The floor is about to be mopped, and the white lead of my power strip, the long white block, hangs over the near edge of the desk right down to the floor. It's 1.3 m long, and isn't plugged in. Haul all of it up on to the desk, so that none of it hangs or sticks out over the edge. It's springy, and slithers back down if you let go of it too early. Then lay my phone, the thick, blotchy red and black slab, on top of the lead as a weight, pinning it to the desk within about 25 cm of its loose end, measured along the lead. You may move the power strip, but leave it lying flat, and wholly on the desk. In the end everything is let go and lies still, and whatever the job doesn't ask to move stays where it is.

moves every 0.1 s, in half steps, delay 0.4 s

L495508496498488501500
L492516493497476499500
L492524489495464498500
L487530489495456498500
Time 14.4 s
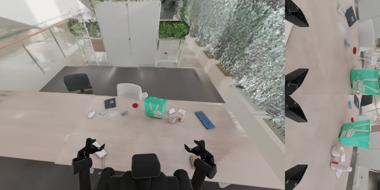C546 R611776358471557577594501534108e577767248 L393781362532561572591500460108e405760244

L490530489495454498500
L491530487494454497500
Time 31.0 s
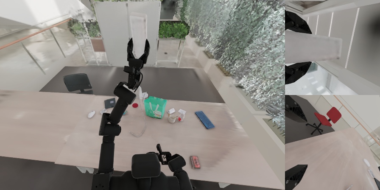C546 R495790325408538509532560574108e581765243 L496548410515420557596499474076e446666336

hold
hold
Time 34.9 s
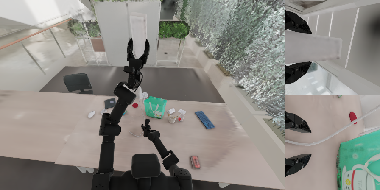C546 R508816425497570571599513491061e552757309 L496548410515420557596499474076e446666336

R503498501500500500467
R502500499500500500478
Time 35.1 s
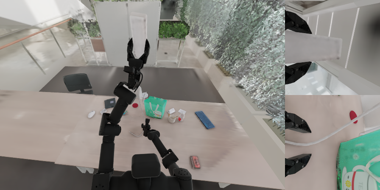C546 R507817427497570571599514491056e551756311 L496548410515420557596499474076e446666336

R502500499499500498490
R502502499499500498495
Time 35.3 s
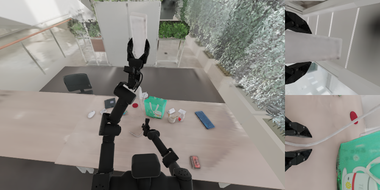C546 R507817428497570571599513492028e551755312 L496548410515420557596499474076e446666336

R500502500500500500495
R498498501500500500495
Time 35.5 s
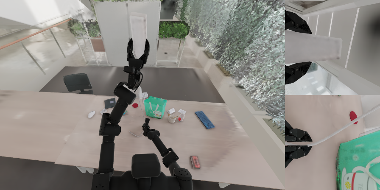C546 R507817428497570571599513491008e551755312 L496548410515420557596499474076e446666336

hold
hold
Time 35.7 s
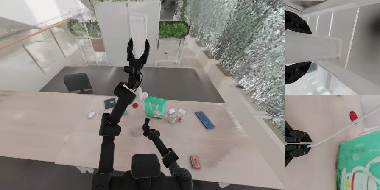C546 R508817428497570571599513491005e552755312 L496548410515420557596499474076e446666336

hold
hold
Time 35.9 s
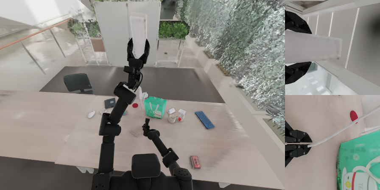C546 R508817428497571571599513491005e551755312 L496548410515420557596499474076e446666336

hold
R510498493499492498495 L472522499495496498490
R519494485498484496495 L447544498490490498490
R535492477500476496495 L415568502487486498490
R541492470497470495495e591494493 L403582501483484498490
R546492467496470493495e597486494 L394588501481482499490e398556499
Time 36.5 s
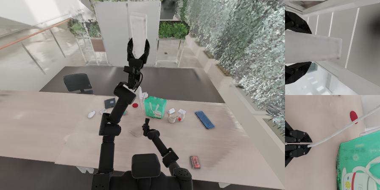C546 R507817427496571571599513492005e552755312 L495548410515420558597499474076e444667336

R548486470500468491495 L394586497482482500490e405554491
R541484471499468494495 L394588497482482500490
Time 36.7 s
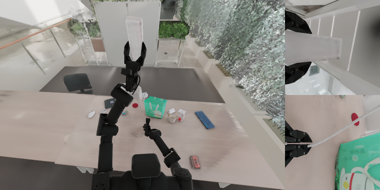C546 R510816426493571570599511499005e557755311 L488553410511422562598497478076e438671337

R545486470498468492495 L395590499481484499490
R546484471498468492495 L393588498481482499490
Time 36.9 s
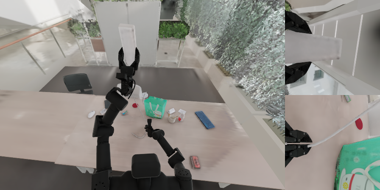C546 R513816422486572568599510510005e566755311 L478562410507426567599495484076e429677338

R546486471498468492495 L391588499481482499490
R548488475498468492495 L393588498481482499490e447556476
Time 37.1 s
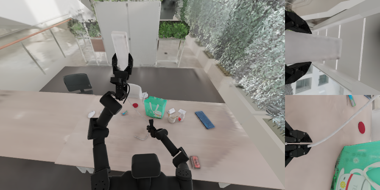C546 R517814419480573565597507521005e574753310 L467570410502431572599494491076e419682337

R548488475498468492495 L391588499481480499490e452556473
R550490476498470492495 L393590498480482497490
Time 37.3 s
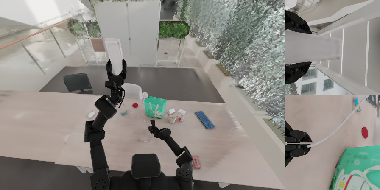C546 R521813416474574562594506532005e582750309 L456579410497436577600493498076e412687335

R550492476498470492495 L388590498480482497490
R550494478499474494495 L390590497481480499490
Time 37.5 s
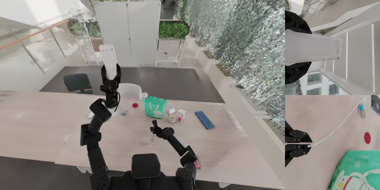C546 R525812413469576558590504543005e588746309 L445588410492441581600492505076e405692333

R551492480500478496495 L391590499481480499490
R551496480498480496495 L397594498481482499490e462548459
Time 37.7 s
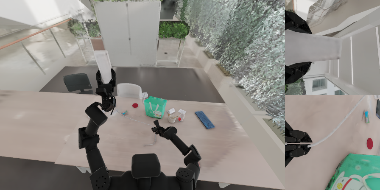C546 R530811410464577553585503553005e594742308 L435597410486447584599492512076e400697330

R552498482498482496495e529482482 L399596497481482499490e467548459
R552500484498482496495e526484482 L403600497480482497490
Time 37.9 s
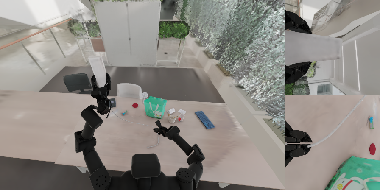C546 R534811408461578548579501562005e599738308 L424605409480453586598492518076e394702326

R552502482498484496495 L405602496478480498490
R556506482497484495495 L412606496479480500490
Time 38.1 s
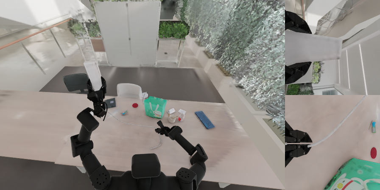C546 R539810406458579545573501568005e603735306 L413614409474459587596493525076e390706321

R556504486498482496495 L417608496479480500490
R557504488498482496495 L423612495480482497490
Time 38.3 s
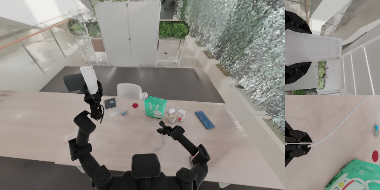C546 R544810404456580541569500573005e606733305 L403624409468465588595494531076e386710317

R559504487498484496495 L424612493480482497490
R557504488498484496495 L428616493482480491490e505554470
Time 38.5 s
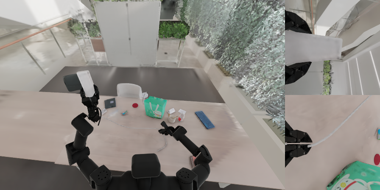C546 R549810402454581538564500577005e608731303 L394633408462471588592495538076e383714311

R559504487500484496495 L432618491483480484490e516560483
R559506487499484494495 L442622492485482481490
